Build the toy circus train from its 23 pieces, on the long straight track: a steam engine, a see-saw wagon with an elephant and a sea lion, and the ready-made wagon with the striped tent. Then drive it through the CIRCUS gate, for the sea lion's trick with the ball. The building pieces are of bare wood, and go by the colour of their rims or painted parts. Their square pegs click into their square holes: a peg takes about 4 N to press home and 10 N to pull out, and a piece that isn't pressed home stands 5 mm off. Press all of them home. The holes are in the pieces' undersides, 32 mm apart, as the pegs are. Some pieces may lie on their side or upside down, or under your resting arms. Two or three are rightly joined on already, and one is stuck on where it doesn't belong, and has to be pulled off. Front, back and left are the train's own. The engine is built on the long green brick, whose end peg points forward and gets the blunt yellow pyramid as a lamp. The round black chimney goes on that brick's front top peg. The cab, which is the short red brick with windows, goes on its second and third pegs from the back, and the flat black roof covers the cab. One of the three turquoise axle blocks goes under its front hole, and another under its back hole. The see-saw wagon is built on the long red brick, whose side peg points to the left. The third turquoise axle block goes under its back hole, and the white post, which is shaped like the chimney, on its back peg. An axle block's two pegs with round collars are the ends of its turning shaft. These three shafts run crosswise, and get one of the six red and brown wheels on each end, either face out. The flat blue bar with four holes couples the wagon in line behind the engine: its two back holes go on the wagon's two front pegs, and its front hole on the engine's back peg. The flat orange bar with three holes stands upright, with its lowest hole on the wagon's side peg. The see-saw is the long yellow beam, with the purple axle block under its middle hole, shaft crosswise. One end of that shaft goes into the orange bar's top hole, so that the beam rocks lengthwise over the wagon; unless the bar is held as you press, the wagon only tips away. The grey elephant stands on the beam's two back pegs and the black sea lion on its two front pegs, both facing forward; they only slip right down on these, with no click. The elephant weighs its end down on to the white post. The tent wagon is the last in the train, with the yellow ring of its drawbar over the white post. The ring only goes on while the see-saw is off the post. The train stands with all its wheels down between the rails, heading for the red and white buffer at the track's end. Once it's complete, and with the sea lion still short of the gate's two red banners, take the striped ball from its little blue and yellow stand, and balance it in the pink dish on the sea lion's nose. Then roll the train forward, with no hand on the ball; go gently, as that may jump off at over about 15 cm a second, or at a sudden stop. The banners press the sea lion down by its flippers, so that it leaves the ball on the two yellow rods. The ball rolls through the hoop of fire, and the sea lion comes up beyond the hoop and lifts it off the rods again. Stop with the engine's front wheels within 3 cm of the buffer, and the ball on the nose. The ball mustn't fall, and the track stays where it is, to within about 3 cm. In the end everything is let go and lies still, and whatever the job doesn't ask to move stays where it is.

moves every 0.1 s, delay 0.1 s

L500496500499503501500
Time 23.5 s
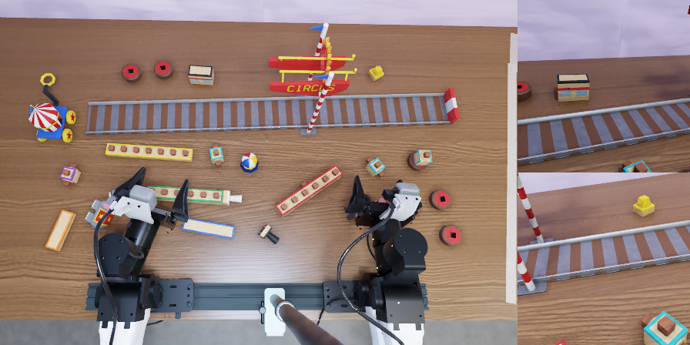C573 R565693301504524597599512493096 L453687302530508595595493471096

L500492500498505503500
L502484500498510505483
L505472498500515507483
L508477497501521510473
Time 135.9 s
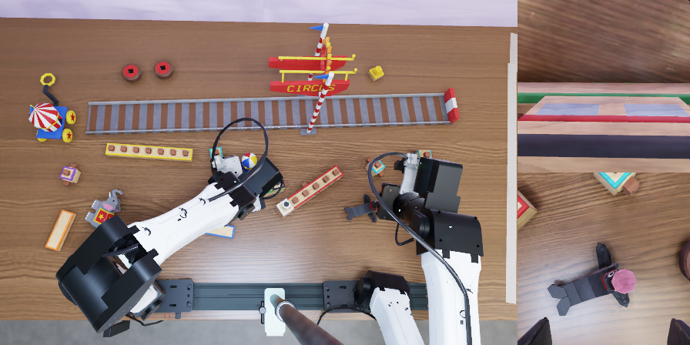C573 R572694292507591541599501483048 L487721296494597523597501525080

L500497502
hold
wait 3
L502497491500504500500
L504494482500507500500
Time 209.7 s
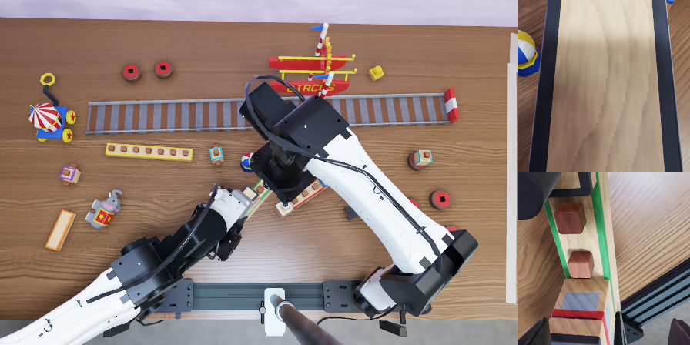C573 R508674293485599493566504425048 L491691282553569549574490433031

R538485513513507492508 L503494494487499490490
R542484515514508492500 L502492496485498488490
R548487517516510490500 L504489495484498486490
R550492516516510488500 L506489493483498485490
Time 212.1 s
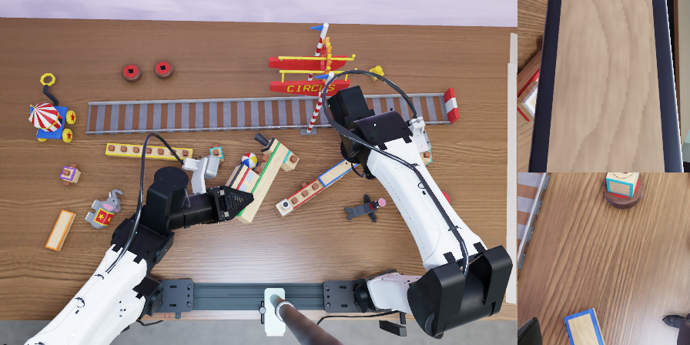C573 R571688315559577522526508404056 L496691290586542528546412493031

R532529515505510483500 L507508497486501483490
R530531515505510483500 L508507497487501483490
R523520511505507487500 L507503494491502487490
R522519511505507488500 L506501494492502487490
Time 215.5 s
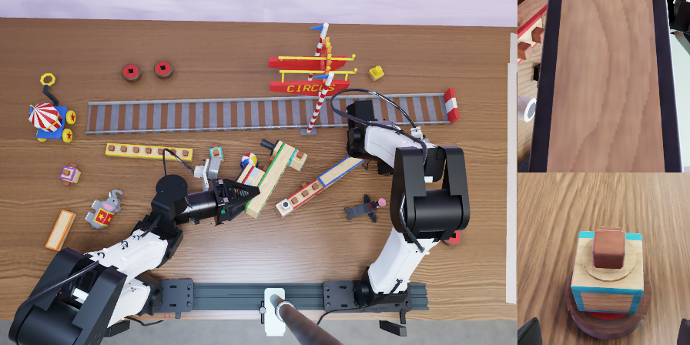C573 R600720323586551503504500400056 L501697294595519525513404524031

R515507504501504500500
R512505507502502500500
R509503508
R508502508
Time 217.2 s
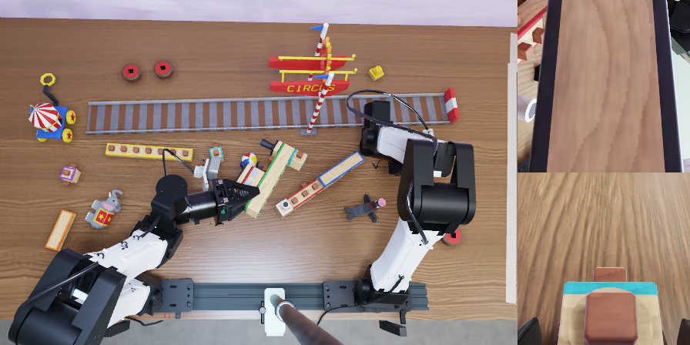C573 R609725323586550500499501400056 L501697294595519525513404524031

hold
R500500501500500501460
R500500501500500501460
R500500501500500501463
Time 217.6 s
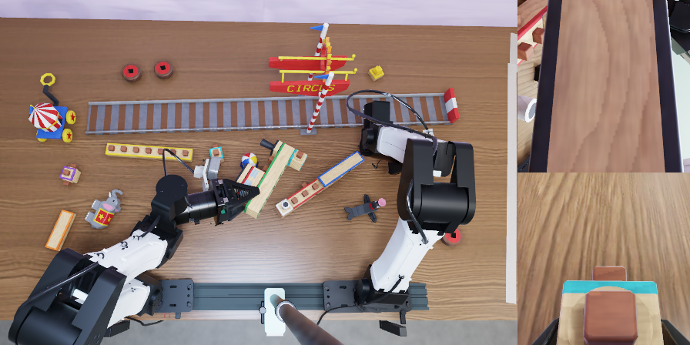C573 R609725323586550500499501400034 L501697294595519525513404524031

R499500501500500501471
R499500501500500501471
R500500501500500501471
hold
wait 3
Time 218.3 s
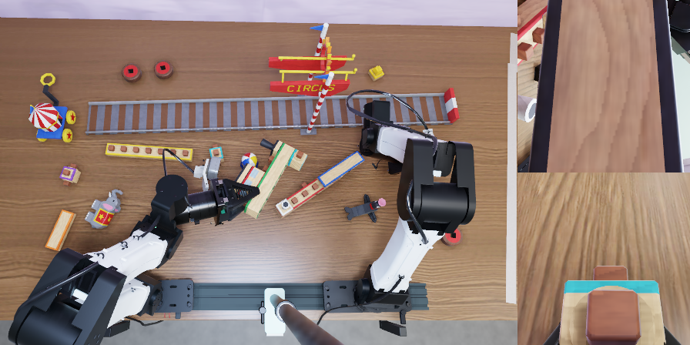C573 R608725323586551500499500400031 L501697294595519525513404524031

hold
hold
R500491500
R500481500
R498465499500498504490
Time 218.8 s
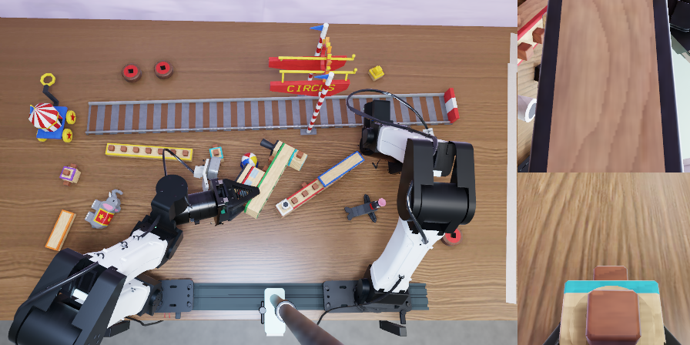C573 R608725323586551499499499400031 L501697294595519525513404524031

R496451498500496508490
R485447494500490511490
R474453489500485513490
R465470482497480514490
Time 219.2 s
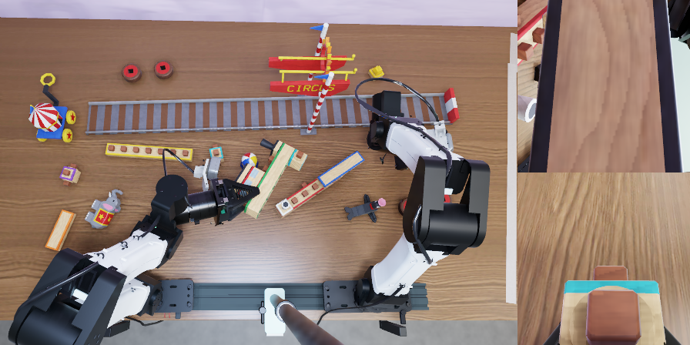C573 R607712323582558504504501400031 L501697294595519525513404524031

R459485478494477515490
R458492480494476515490
R459493482495475514490
R460493484497475513490
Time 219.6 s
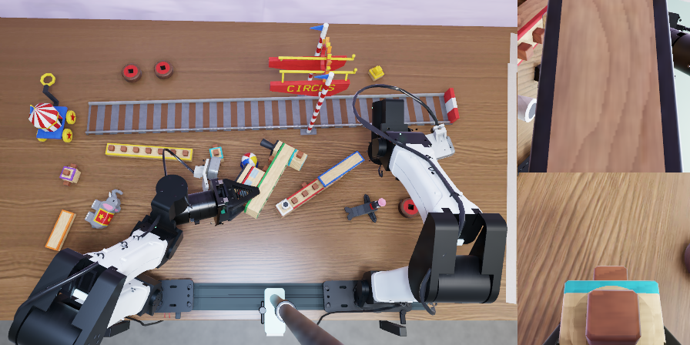C573 R596705317570569517525499403031 L501697294595519525513404524031

R460493484498475513490
R461493485498474512490
R462494485499474512490
R462495485499473511490
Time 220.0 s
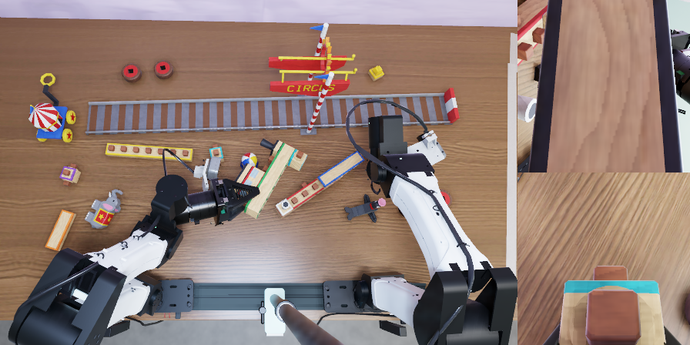C573 R585702312555578531547502412031 L501697294595519525513404524031

R462496485500473511490
R462496486501473510490
R462496486501472510490
R462495486502472509490
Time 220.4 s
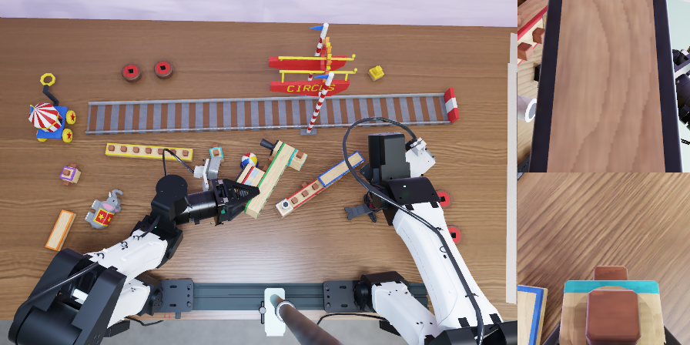C573 R575700307537582543567508426031 L501697294595519525513404524031

R462495486503472509490
R462496487504472508490
R462496487504472508490
R462496487505471507490
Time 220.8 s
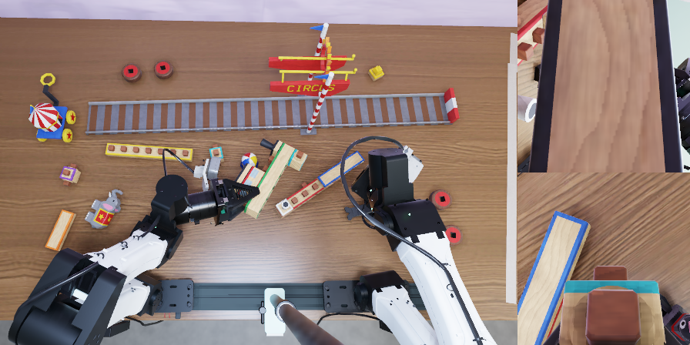C573 R565698303518584552583516446031 L501697294595519525513404524031

R463495487506471507490
R463496487507471507490
R463496487507471507490
R462497487508471506490
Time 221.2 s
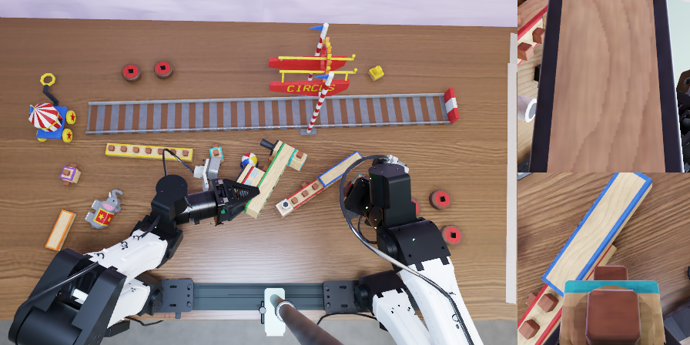C573 R555697298498582557593523470031 L501697294595519525513404524031

R462496487508471506490
R462497486509471506490
R463496487510472507490
R464498486511472507490
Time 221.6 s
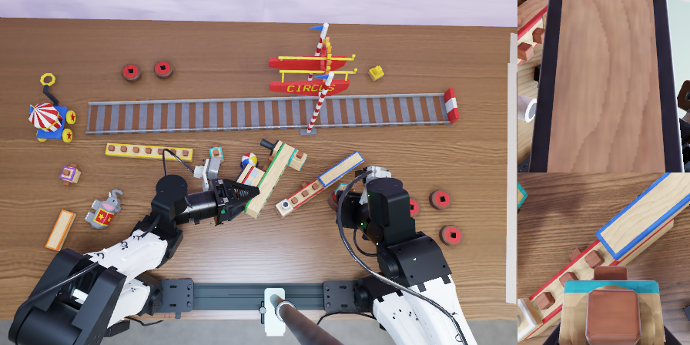C573 R546697293479579558596528496031 L501697294595519525513404524031

R464497487513472507490
R463497487514471507490
R463498487515471508490
R464500486516471508490
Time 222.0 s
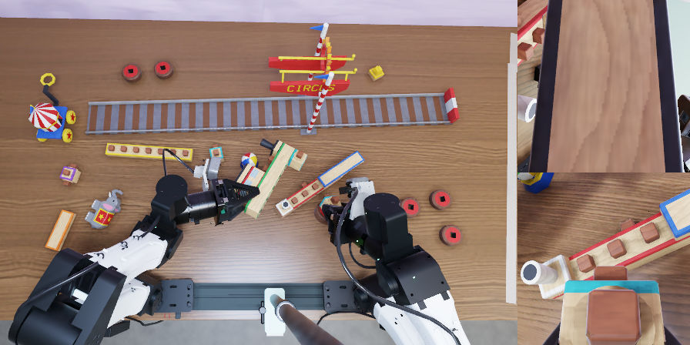C573 R538699287461574556592532522031 L501697294595519525513404524031

R465501486517472509490
R464501486517472509490
R464501486517472509490
R463497488517472510490
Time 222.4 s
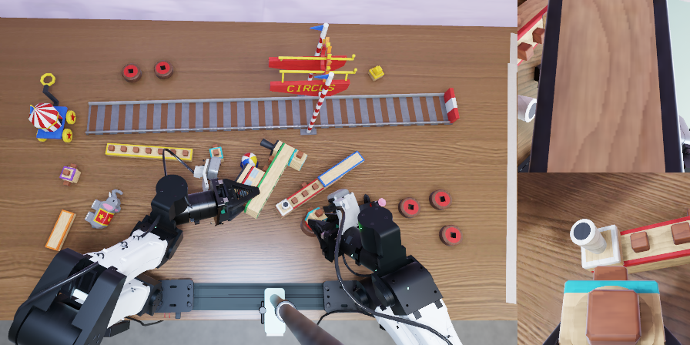C573 R530704281445567550582533547031 L501697294595519525513404524031

R462493491518472510490
R461483498518474511490
R463477504518477511490
R470476506515482510490
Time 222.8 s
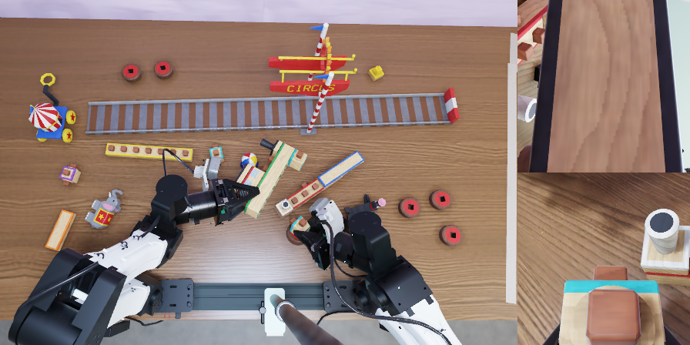C573 R522707277431561540567531567031 L501697294595519525513404524031

R471473508514485510490
R470470508514485510490
R470469509512486509490
R472466510512489509490
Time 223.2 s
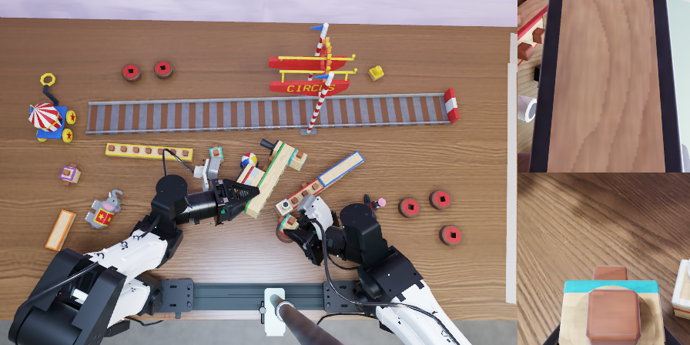C573 R516706278426558533557530576031 L501697294595519525513404524031

R478466509512492509490
R483470506511494509490
R488475504510495508490
R490477503509496508490
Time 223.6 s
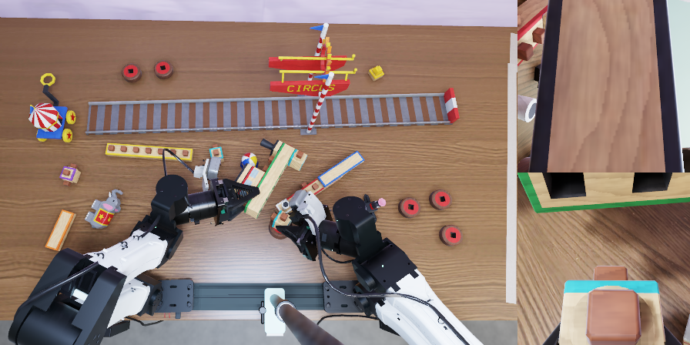C573 R512703279423556531553529579031 L501697294595519525513404524031

R490478502508496508490
R490479502508496507490
R491482502507496506490
R493486502505497505490
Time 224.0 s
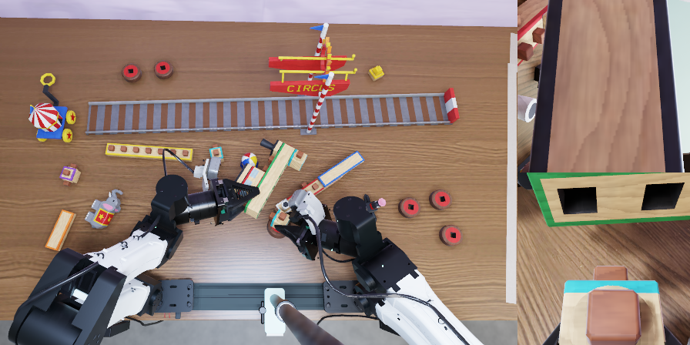C573 R511701280421553531551528581031 L501697294595519525513404524031

R496490502504499503490
R499496501
hold
hold
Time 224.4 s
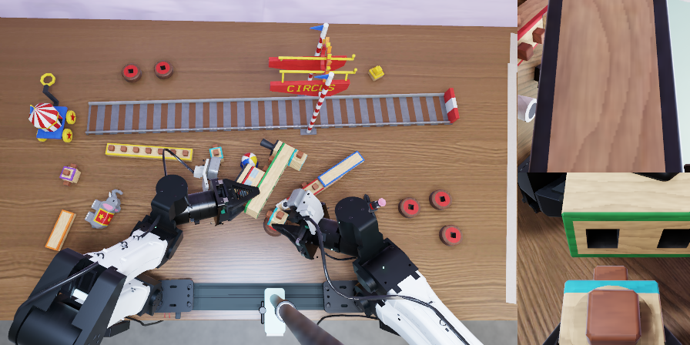C573 R509697280418548531548526584031 L501697294595519525513404524031

R501503500
R501503500
R501502500
R501502501
R501502501
R501502501
hold
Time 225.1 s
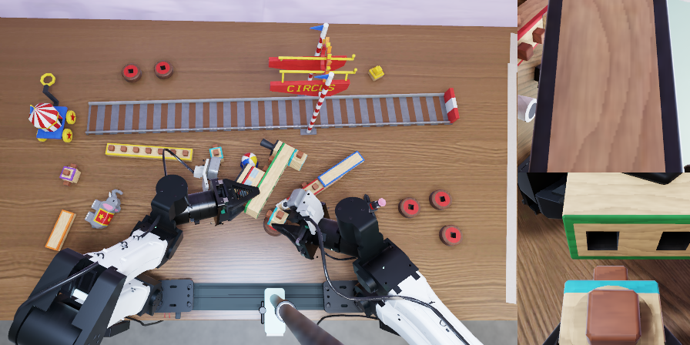C573 R510697280419548532548526584031 L501697294595519525513404524031

hold
hold
R498500500
R495499501
R493498502
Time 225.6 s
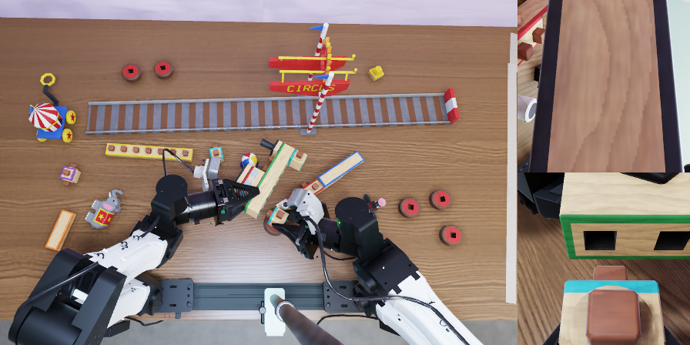C573 R509698280419549532548526584031 L501697294595519525513404524031

R493495504
R493493506
R495493505
R496494504
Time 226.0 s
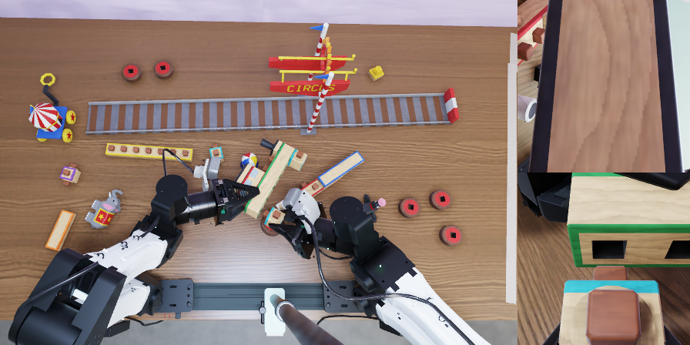C573 R508697280419550531548526584031 L501697294595519525513404524031

R498496503
R498497502
R498497502
R498497502
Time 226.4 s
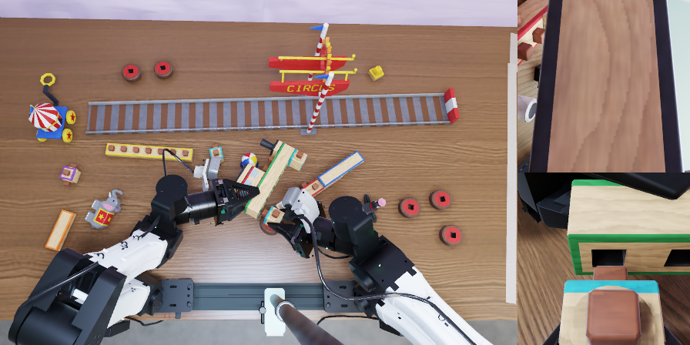C573 R507697281419550532549526584031 L501697294595519525513404524031

R499497502
R499498501
hold
hold
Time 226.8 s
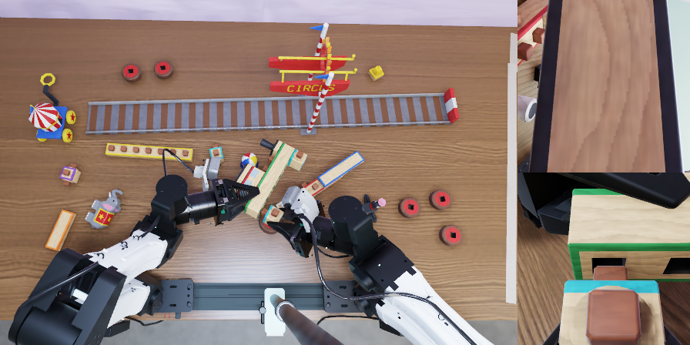C573 R507696281419549532549526584031 L501697294595519525513404524031

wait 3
R499500500
R498500501
R497499501
R497498502
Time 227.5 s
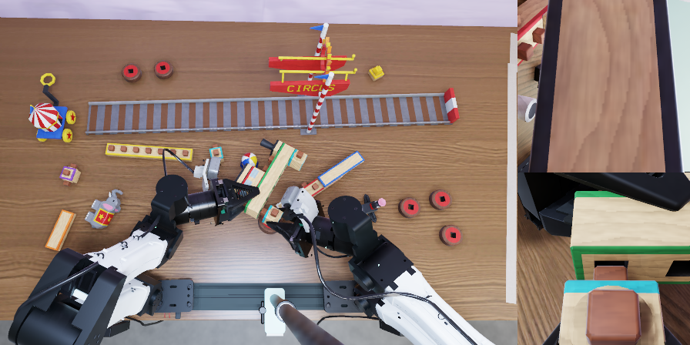C573 R507696281419549532548526584031 L501697294595519525513404524031

R497497502
R497497502
R497498502
R498498501
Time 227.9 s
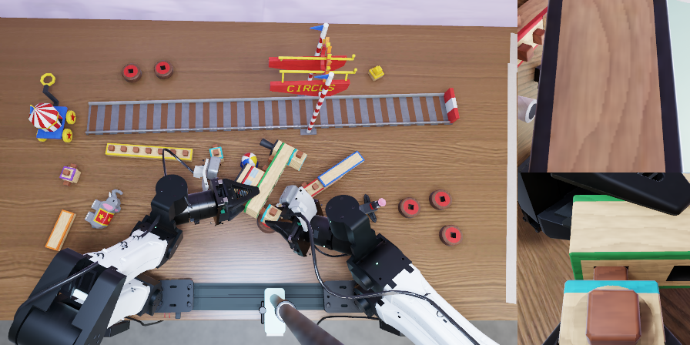C573 R506696282419549532549526583031 L500697294595519525513404524031

R499498500
hold
hold
hold
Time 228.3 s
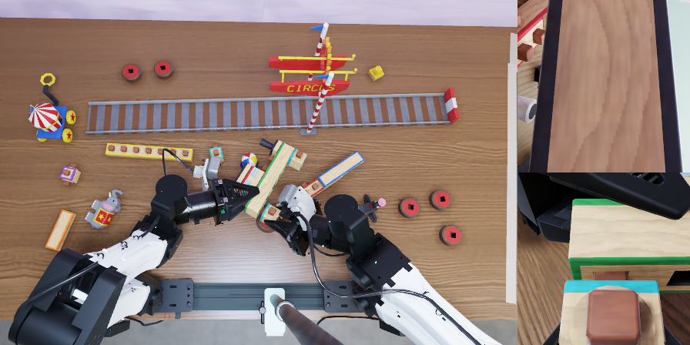C573 R505696282419549532549526583031 L500697294595519525513404524031

R498500501500498501490
R496500502500497501490
R494497503501497502490 L501500498
R493494503502497503490 L502500496500502499490
R494492502503497503490 L503499496
R494489503504498504490 L505497493500505498490
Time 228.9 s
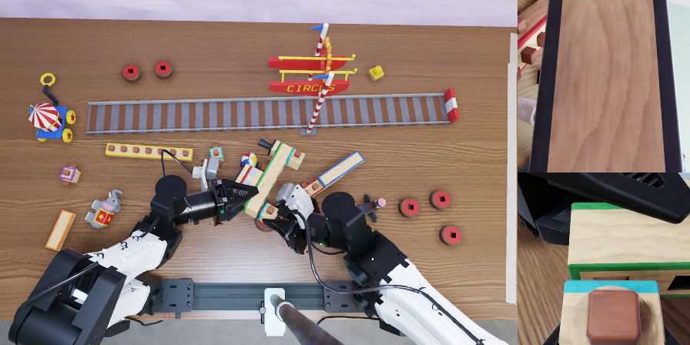C573 R505697282419550531548527583031 L500698294594520526513404525031

R494486504505498504490 L507496491500506498490
R493485505506498505490 L507495489500507498490
R493485505506498505490 L507495489500507498490
R494485505506498505490 L507496489500507498490
R494484505506498505490 L507495489500507498490
R493484505506498505490 L507496489500507498490
R493485505506498505490 L507496489500507498490
R494484505506498505490 L507496489500507498490
R494484505506498505490 L507495489500507498490
R494484505506498505490 L507495489500507498490
R494485505506498504490 L507495489500507498490
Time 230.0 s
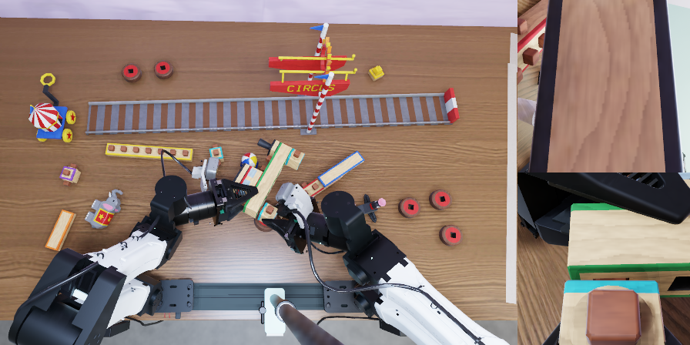C573 R504697283419550530548527583031 L500698294594520527514404525031

R494485504506498504490 L507495489500507498490
R494485504506498504490 L507495489500507498490
R494485504506498504490 L507495489500507498490
R494485504506498504490 L507495489500507498490
R494485505506498504490 L507496489500507498490
R494485504506498504490 L507496489500507498490
R494485504506498504490 L507495489500507498490
R495485504506498504490 L507495489500508498490
R495485504506498504490 L507495489500508498490
R495487504507499506490 L507496490500507498490
R495487503508500508490 L507496490500507498490
R496488503507497508490 L507496490500507498490
R497490503506495506490 L506498490499506499490
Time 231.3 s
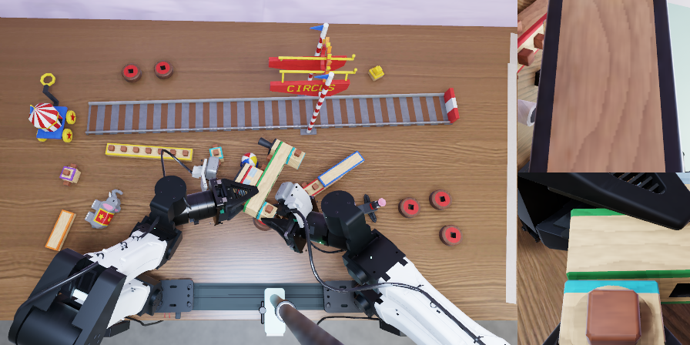C573 R504696283418548531547527584031 L500697294595519526513404523031

R497490503504495502490 L505499492498505499490
R496490503503495500490 L505499492498505499490
R496488503503498498490 L505498493499505499490
R496488503502500497490 L505498493499505499490
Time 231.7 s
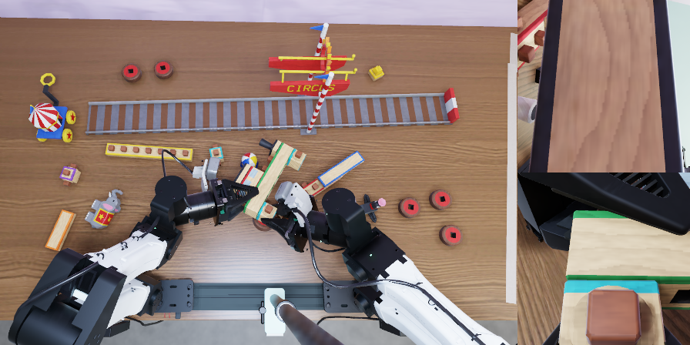C573 R504696283417549528545528585031 L500697294595519526513404524031

R496489503504503499490 L505498492500505499490
R496490502504505501490 L504499491500505499490
R496490503506506505490 L504499492500505499490
R497491503507505508490 L504500492500505499490
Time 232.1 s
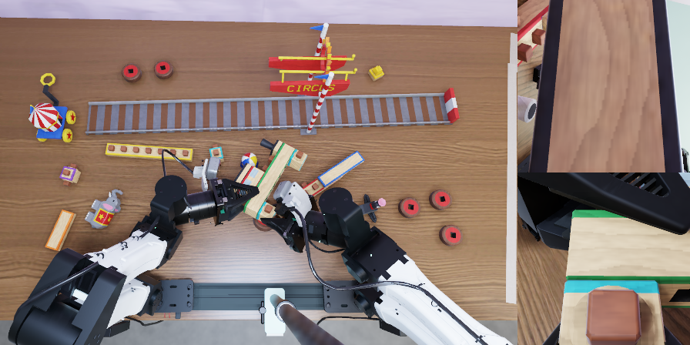C573 R504696283420552530548527583031 L500697294595519525512404525031

R497492504508502509490 L504501493500504500490
R498493505508499509490 L504501494500504500490
R497491506506497506490 L504501493500504500490
R495488505505496503490 L505500491499505499490
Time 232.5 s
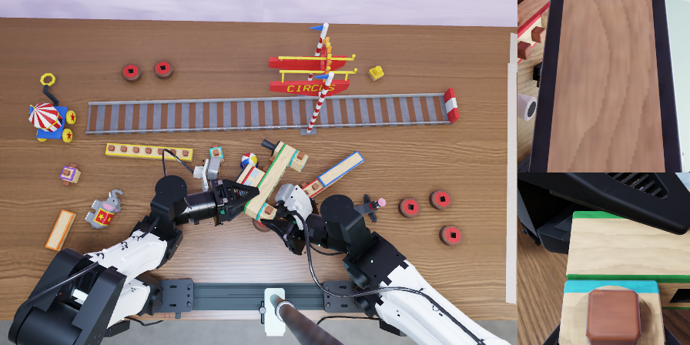C573 R504696282418548532549527583031 L500697294595519525513404524031

R495488505505497502490 L505500491499505499490
R496487505506498502490 L505499491499506499490
R496487505506498503490 L505499490499506499490
R496487504506498503490 L505499490499506499490
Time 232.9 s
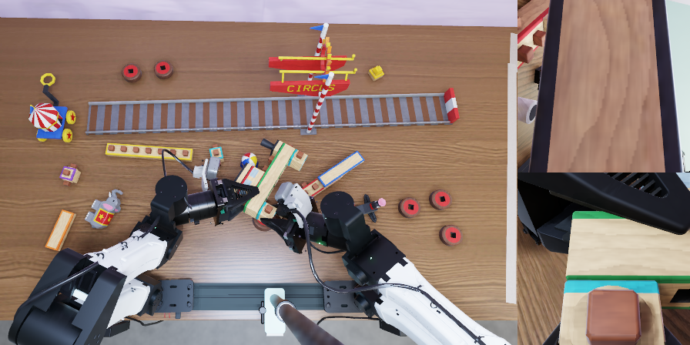C573 R504696283418549531548528583031 L500697294595519526513404524031

R496487504506498503490 L505499490499506499490
R496487504506498503490 L505499490499506499490
R496487504506498503490 L505499490499506499490
R496487504506498503490 L505499490499506498490
R496487504506498503490 L505499490499506498490
R496487504506498503490 L505499490499506499490
R496487504506498503490 L505499490498506499490
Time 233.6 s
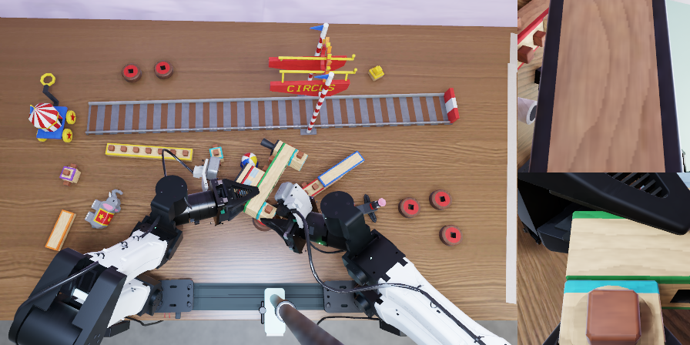C573 R504696283418549531548527584031 L500697294595519526513404523031

R496487504505498503490 L505499490498506499490
R496487504506498503490 L505499490498506499490
R497489503505498503490 L504499492499505499490
R498492502504498502490 L503499495499503499490
R499495501503499501490 L501499497499502499490
R499495501503498501490 L502499497
R500497500502498501490 L500499499499501499490
R501500499501499500490 L499499502500499500490
L499499502
R500500498501498500518 L499499502
R501500499501499500518
R501500499501499500516
R503505498 L496500507500496500490
